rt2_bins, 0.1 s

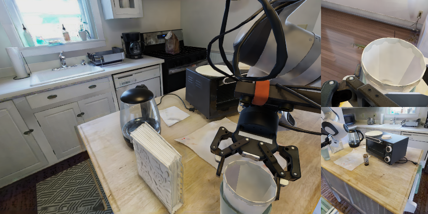R 351 264 145, -30 83 -46, 94 35 1, 88. Camera 297 484 422, 70 -53 -48, -62 -78 -6

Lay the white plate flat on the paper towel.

0 129 124 130 128 128 128 1
